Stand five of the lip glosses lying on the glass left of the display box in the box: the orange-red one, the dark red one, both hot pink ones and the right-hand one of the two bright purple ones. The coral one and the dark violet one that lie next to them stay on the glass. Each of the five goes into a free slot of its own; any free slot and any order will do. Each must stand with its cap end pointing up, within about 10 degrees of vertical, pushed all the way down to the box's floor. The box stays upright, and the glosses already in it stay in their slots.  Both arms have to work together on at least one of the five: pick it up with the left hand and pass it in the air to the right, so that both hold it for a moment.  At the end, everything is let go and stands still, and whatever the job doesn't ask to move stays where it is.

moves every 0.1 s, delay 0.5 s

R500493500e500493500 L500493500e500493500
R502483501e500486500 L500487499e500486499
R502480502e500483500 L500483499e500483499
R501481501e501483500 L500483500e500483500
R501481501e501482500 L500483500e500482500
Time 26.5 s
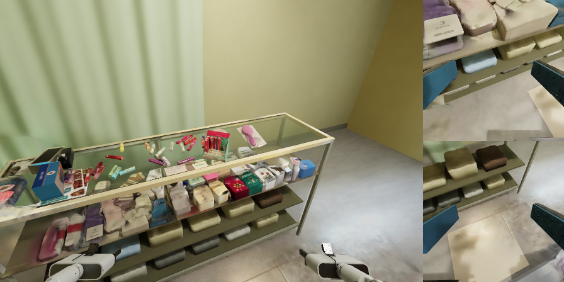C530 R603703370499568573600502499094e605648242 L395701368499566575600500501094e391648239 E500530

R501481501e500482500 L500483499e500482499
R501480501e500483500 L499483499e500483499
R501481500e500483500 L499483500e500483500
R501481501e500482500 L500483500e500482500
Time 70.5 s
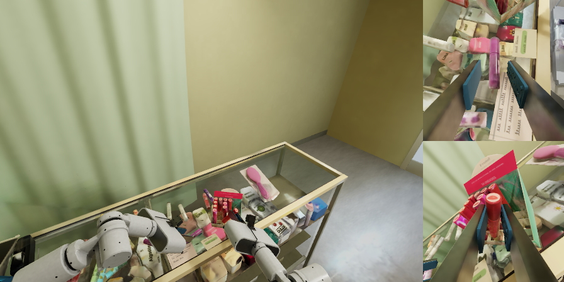C530 R520653382471528591586550512016e578639250 L480664367549576543566500425032e390624293 E500530

R494500501498500485490e491494514 L500505500e506505493
R492502501498500485490e493493517 L500504499e506505493
R491502502498500484490 L501504499
R492503501498500487490 L500503500
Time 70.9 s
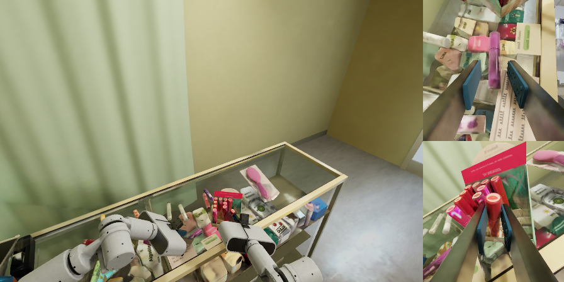C530 R519654383478537590594531511016e572637252 L480667367549576542566499425032e392627290 E500530

R493503501498500491490e498494515
R496502500499500496490e505498513
hold
hold
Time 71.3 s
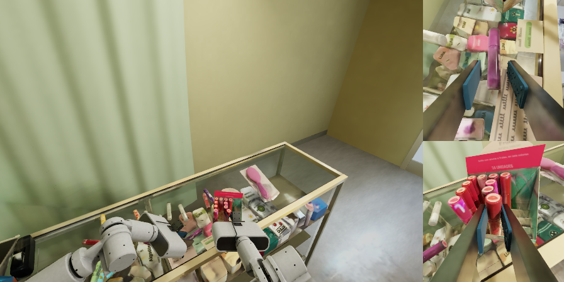C530 R516656383487544589599508510016e567634257 L480669367549576542566499425032e393628288 E500530

hold
hold
R500499500500500500514 L500500500500500500475
R500499500500500500514 L501500499500500500475
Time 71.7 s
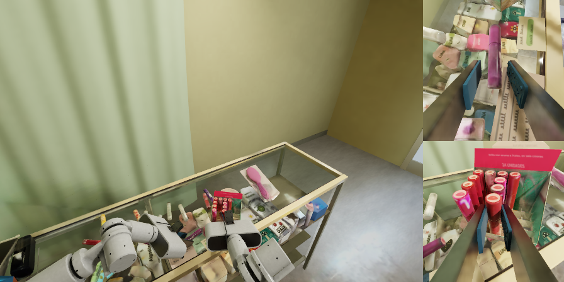C530 R513656383490546588599501510016e564632260 L480670367549576542566499425032e393628288 E500530

R500500500500500500509 L500500500500500500486
Re507501507 L500500500500500500493
R501488491499500502500e512503505 L500489500500500500493
R502476483498500505500 L500478500500500500493
R500472486493500516500 L501468505500503497490
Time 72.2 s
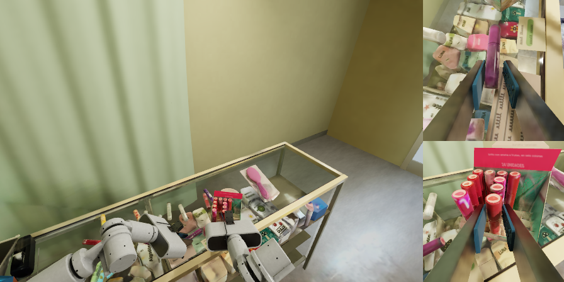C530 R513656383490546588599501510029e565632261 L480670367549576542566499425015e393628288 E500530

R500470491489500525500 L503461510500505494490
R495471497489500527516e518499523 L504462519499507490490
R490475501489500527516e519497527 L506466525498511486490
R485479505489500527506 L506467528497512484490
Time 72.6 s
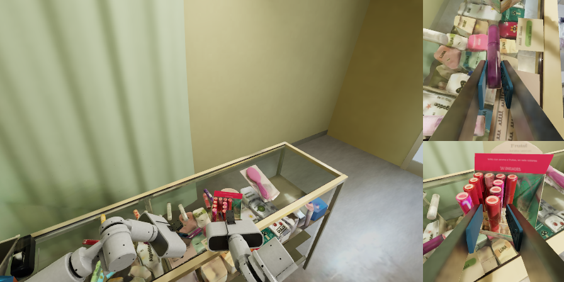C530 R514650380489547588599505510029e568632263 L480666367549576542566500425015e392626290 E500530

R479480507489500527500 L507468529497512483490
R475483510489500527500e504493518 L506469528497511483490e508471524
R472484512489500528500e505493519 L505472527497510485490
R474489518490499525500 L505478519497507489490
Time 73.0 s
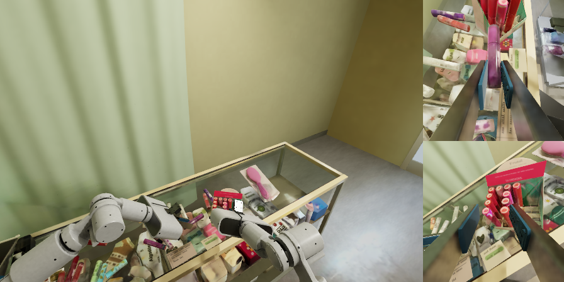C530 R511639377468553579589545506045e572632268 L482650373564569534555490417015e389618298 E500530

R475494523491499523500 L504483513498504492490
R485499522494500515500 L503492506500502496490
R492503519497500508500e509493517 L501498501
R496501511499500504500e510496512
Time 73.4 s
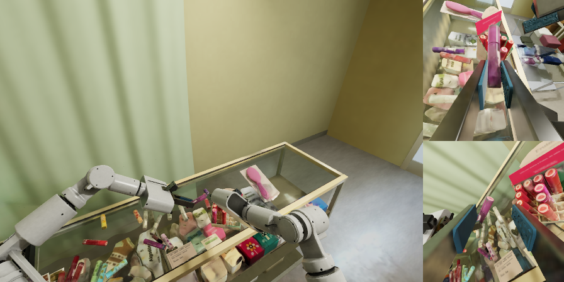C530 R500631381447548570563578494045e573629275 L484639386584552518534476409014e389606308 E500530

R500500503
hold
hold
hold
